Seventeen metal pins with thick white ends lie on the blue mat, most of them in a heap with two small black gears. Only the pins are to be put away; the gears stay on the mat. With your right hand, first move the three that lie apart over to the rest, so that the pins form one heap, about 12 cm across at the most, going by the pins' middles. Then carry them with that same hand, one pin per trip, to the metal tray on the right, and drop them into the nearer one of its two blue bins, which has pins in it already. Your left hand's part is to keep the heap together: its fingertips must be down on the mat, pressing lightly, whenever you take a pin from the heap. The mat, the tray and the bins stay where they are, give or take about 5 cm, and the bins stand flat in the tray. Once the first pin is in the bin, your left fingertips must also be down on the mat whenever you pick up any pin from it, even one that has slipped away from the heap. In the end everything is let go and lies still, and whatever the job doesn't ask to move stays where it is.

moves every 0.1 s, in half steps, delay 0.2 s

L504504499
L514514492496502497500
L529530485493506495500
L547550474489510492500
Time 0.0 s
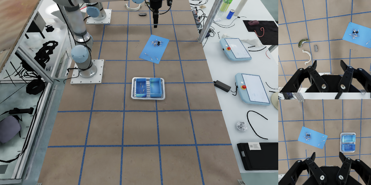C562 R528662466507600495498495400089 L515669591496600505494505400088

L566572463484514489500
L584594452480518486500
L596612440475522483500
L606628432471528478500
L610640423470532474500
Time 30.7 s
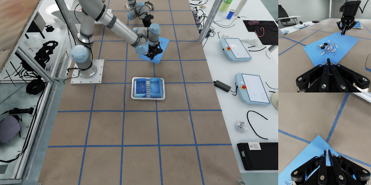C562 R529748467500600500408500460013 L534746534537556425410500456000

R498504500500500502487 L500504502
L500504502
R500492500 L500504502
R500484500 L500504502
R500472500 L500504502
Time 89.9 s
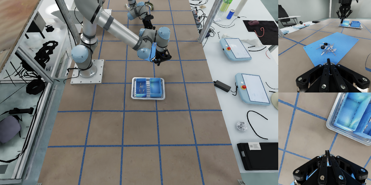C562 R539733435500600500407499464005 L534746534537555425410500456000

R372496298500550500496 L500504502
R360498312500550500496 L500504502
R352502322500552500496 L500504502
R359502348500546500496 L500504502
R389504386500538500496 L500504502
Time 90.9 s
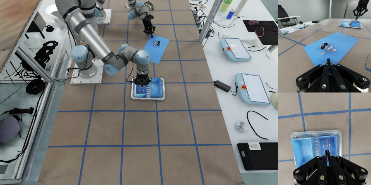C562 R506732387499600500400499507005 L534746534537555425410500456000

R498502498 L500504502
L500504502
L500504502
L500504502
L500504502
L500504502
L500504502
L500504502
L500504502
L500504502
R500512500 L500504502
R500522500 L500504502
R500530500 L500504502
R500534500 L500504502
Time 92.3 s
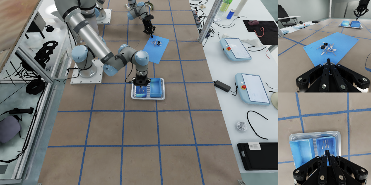C562 R506733387499600500400499508005 L534746534537555425410500456000

R500534500 L500504502
R500530500 L500504502
R500524500500500498514 L500504502
R500520500500500498514 L500504502
R500502500500500500514 L500504502
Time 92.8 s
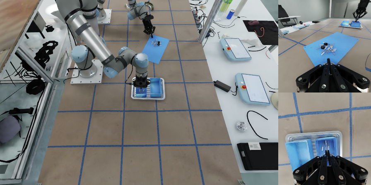C562 R506738387499600500400499508005 L534746534537555425410500456000

R500484500500500500514 L500504502
R500468500 L500504502
R500456498 L500504502
R502452498 L500504502
R502462498 L500504502
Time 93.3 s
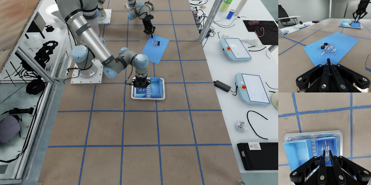C562 R506737387499600500400499508019 L534746534537555425410500456000

R500472498 L500504502
R500482498 L500504502
R500490498 L500504502
R500492498 L500504502
R502494498 L500504502
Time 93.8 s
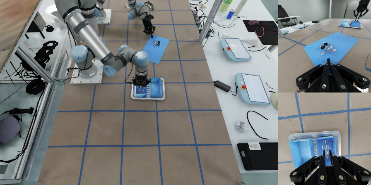C562 R506733387499600500400499508019 L534746534537555425410500456000

R502496498 L500504502
R502496498 L500504502
R502496498 L500504502
R502496498 L500504502
R500496498 L500504502
L500504502
L500504502
L500504502
L500504502
L500504502
L500504502
L500504502
L500504502
R511500508500494500500 L500504502
R536500527500480500500 L500504502
R577500559500458500500 L500504502
R621502604500432500500 L500504502
R661504656500406500500 L500504502
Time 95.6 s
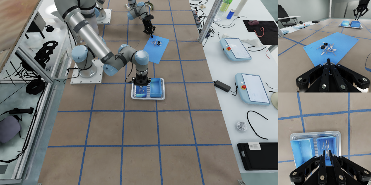C562 R508732388500600500400500504019 L534746534537555425410500456000

R690508714500382500500 L500504502
R653508683502404500500 L500504502
R661514729502390502500 L500504502
R614512676500420502500 L500504502
R624520734500402502500 L500504502
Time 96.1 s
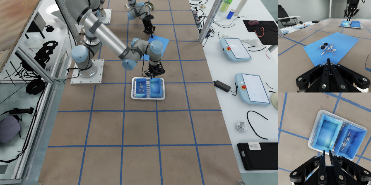C562 R532732412500600500410500456019 L534746534537555425410500456000

R588516683500426500500 L500504502
R595524747500406500500 L500504502
R568520694500428500500 L500504502
R569528755500408500500 L500504502
R547522700500430500500 L500504502
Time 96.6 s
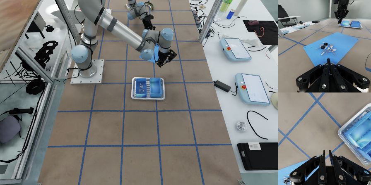C562 R548734443500600500439500421019 L534746534537555425410500456000

R541530754500414500500 L500504502
R527534786500406502500 L500504502
R518530735500424502500 L500504502
R504532743500422502500 L500504502
R492530720500432500500 L500504502
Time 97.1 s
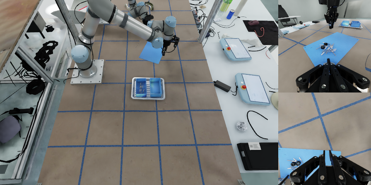C562 R555737475500600500473500404019 L534746534537555425410500456000

R487526683500444500500 L500504502
R486520630500460500500 L500504502
R489514579500476500500 L500504502
R494510544500486500500 L500504502
R496506522500494500500 L500504502
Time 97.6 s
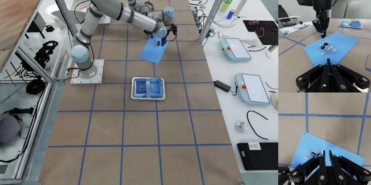C562 R554741506500600500507500400019 L534746534537555425410500456000

R498506512 L500504502
R499504508 L500504502
R499504506 L500504502
R499504504 L500504502
R497504504 L500504502
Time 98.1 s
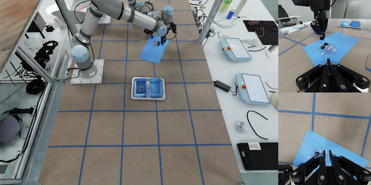C562 R554741509501600500510500400019 L534746534537555425410500456000

R497504504 L500504502
R498504502 L500504502
R498504502 L500504502
R498504502 L500504502
R498504502 L500504502
R498504502 L500504502
R498504502 L500504502
R500504502 L500504502
L500504502
L500504502
L500504502
L500504502
L500504502
L500504502
R500506500500500500495 L500504502
R500514500500500500495 L500504502
R500526500500500500495 L500504502
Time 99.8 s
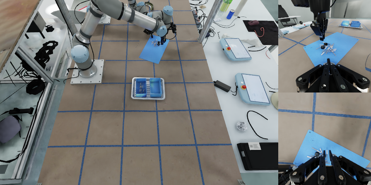C562 R554742509500600500510500400019 L534746534537555425410500456000

R500536500 L500504502
R498538500 L500504502
R498534500 L500504502
R498526500 L500504502
R498518500 L500504502
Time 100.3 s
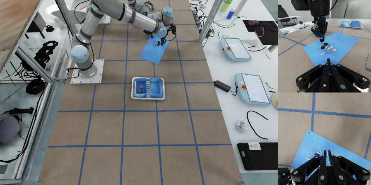C562 R554746509501600500510500400013 L534746534537555425410500456000

R498512500 L500504502
R498508498 L500504502
R496506497 L500504502
R496504497500500502487 L500504502
R498502500500500502487 L500504502
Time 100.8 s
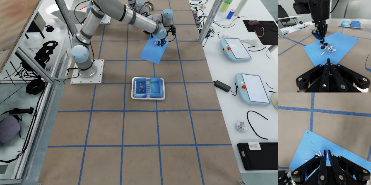C562 R554748509501600500510500400013 L534746534537555425410500456000

R498502500500500502487 L500504502
L500504502
L500504502
L500504502
L500504502
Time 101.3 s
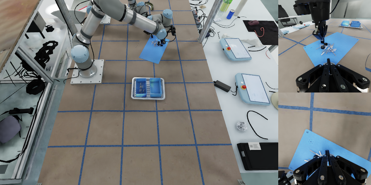C562 R554748509500600500510500400004 L534746534537555425410500456000

L500504502
L500504502
L500504502
L500504502
L500504502
R500498500 L500504502
R500490500 L500504502
R500482500 L500504502
R500470498 L500504502
R502458498 L500504502
R502450498 L500504502
R502448500 L500504502
R502446500 L500504502
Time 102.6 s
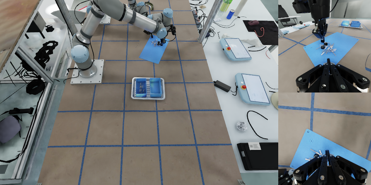C562 R554745509499600499510500400004 L534746534537555425410500456000

R502448500 L500504502
R502460500 L500504502
R502472498 L500504502
R502482498 L500504502
R502488498 L500504502
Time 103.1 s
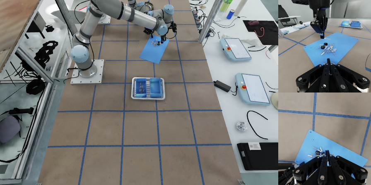C562 R554739509499600499510500401004 L534746534537555425410500456000

R502492500 L500504502
R502494500 L500504502
R502494500 L500504502
R502496500 L500504502
L500504502
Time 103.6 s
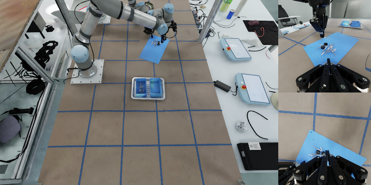C562 R554738509499600500510500401004 L534746534537555425410500456000

L500504502
L500504502
L500504502
L500504502
L500504502
L500504502
L500504502
R501498482500504500497 L500504502
R505494438500516500497 L500504502
R508488369500532500497 L500504502
R502484291500554500497 L500504502
R489478217500574500497 L500504502
R485482261500564500497 L500504502
R462480221500578500497 L500504502
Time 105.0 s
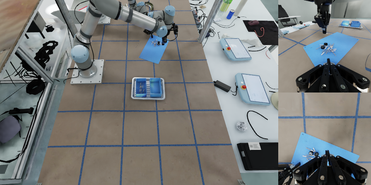C562 R555736496500600500498500400004 L534746534537555425410500456000

R465486294500558500497 L500504502
R436486248500574500497 L500504502
R400486213500588500497 L500504502
R411490264500574500497 L500504502
R377492241502588500497 L500504502
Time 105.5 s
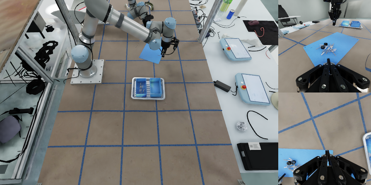C562 R550732453500600499459499409004 L534746534537555425410500456000

R402496315502564500497 L500504502
R371498297502576500497 L500504502
R345500293500584500497 L500504502
R370502336500568500497 L500504502
R354504341500574500497 L500504502
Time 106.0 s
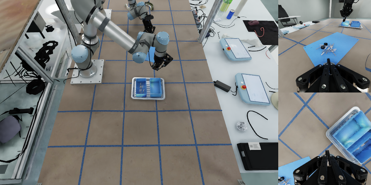C562 R535731422500600500429500430004 L534746534537555425410500456000

R355508361500570500497 L500504502
R361510381500566500497 L500504502
R385508408500554500497 L500504502
R419508440502536500497 L500504502
R451506467502522500497 L500504502
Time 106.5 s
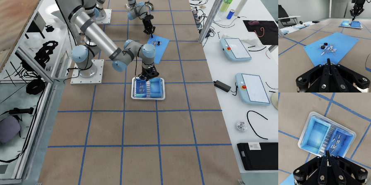C562 R512731396500600499407500464004 L534746534537555425410500456000

R472504485502512500497 L500504502
R487504494 L500504502
R492502499 L500504502
R496502499 L500504502
L500504502
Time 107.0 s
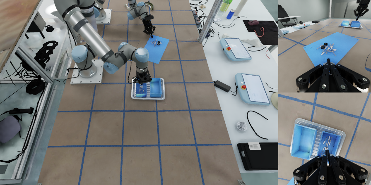C562 R506732392500600500404500473004 L534746534537555425410500456000

L500504502
R498504502 L500504502
R498504502 L500504502
R498504502 L500504502
L500504502
L500504502
L500504502
R500514502 L500504502
R500524500 L500504502
R500532500 L500504502
R500534500 L500504502
R500534500 L500504502
R500530500 L500504502
R500526500500500500515 L500504502
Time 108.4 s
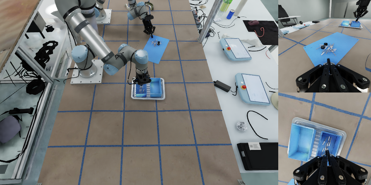C562 R506735392500600500404500474004 L534746534537555425410500456000

R500520500500500500515 L500504502
R500502500500500500515 L500504502
R500484500500500500515 L500504502
R500470500 L500504502
R502458500 L500504502
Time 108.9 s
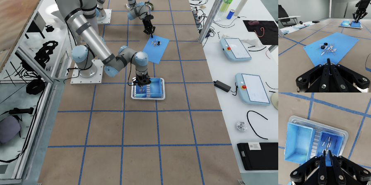C562 R506739392500600500403500474018 L534746534537555425410500456000

R502452498 L500504502
R502462498 L500504502
R502472498 L500504502
R502484500 L500504502
R502490500 L500504502
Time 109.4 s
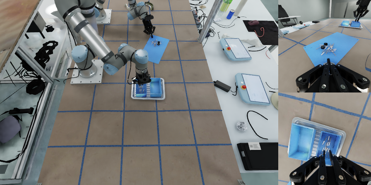C562 R505734392500600500403500474019 L534746534537555425410500456000

R502494500 L500504502
L500504502
L500504502
L500504502
L500504502
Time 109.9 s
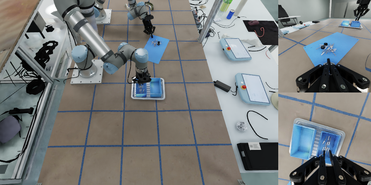C562 R506732392500600500404500474019 L534746534537555425410500456000

L500504502
L500504502
L500504502
L500504502
R503502505500496500500 L500504502
R517502519500484500500 L500504502
R537504543500466500500 L500504502
R562504574500442500500 L500504502
R583506611500420500500 L500504502
R603508649500398502500 L500504502
R612512687500380502500 L500504502
R616516723500364502500 L500504502
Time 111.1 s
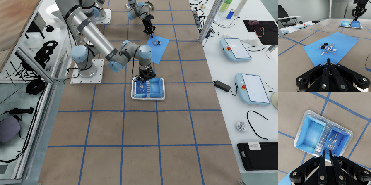C562 R514732402500600500414500449019 L534746534537555425410500456000

R588514683500392502500 L500504502
R584516707500384500500 L500504502
R575520733500376500500 L500504502
R568524773500360500500 L500504502
R549520722500388500500 L500504502
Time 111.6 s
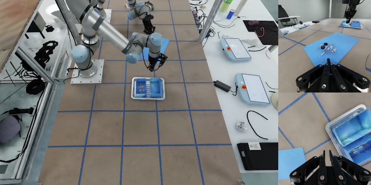C562 R529734432500600500460500408019 L534746534537555425410500456000

R535524742500382500500 L500504502
R518526755500378502500 L500504502
R509520703500404502500 L500504502
R496524721500398502500 L500504502
R483524725500398500500 L500504502
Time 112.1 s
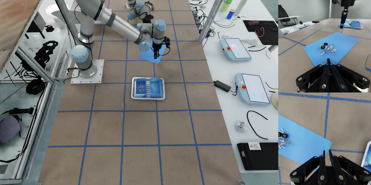C562 R536737469500600500523500403019 L534746534537555425410500456000

R472526731500396500500 L500504502
R463526721500400500500 L500504502
R461524692500414500500 L500504502
R467518644500436500500 L500504502
R475514593500458502500 L500504502
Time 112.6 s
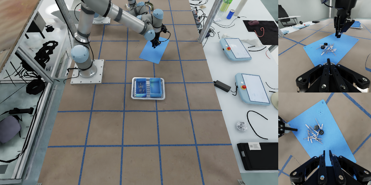C562 R533741502500600500568500427019 L534746534537555425410500456000

R484508554500476502500 L500504502
R491506527500488502500 L500504502
R496504511500494500500 L500504502
R497504504 L500504502
L500504502
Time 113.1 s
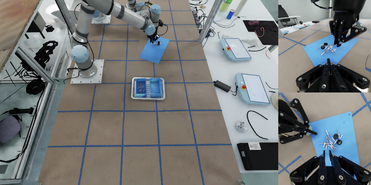C562 R531742513500600500580500440019 L534746534537555425410500456000

L500504502
R498504500 L500504502
L500504502
L500504502
L500504502
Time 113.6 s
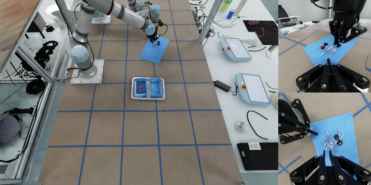C562 R530742514500600500580500440019 L534746534537555425410500456000

L500504502
L500504502
L500504502
L500504502
L500504502
L500504502
L500504502
R500506500500500500495 L500504502
R500512500500500500495 L500504502
R500524500500500500495 L500504502
R500532500 L500504502
R500532500 L500504502
R502526500 L500504502
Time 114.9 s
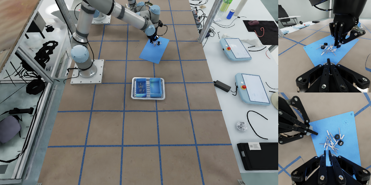C562 R530744514500600500580500440013 L534746534537555425410500456000

R502520500 L500504502
R502514500 L500504502
R502508500 L500504502
R502506500 L500504502
L500504502
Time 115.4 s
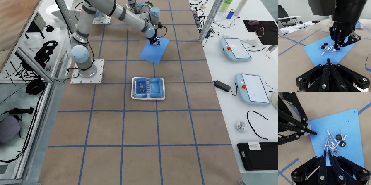C562 R530748514500600500580500440013 L534746534537555425410500456000

R502502500500500500487 L500504502
R502500500500500500487 L500504502
R502500500500500500487 L500504502
L500504502
L500504502
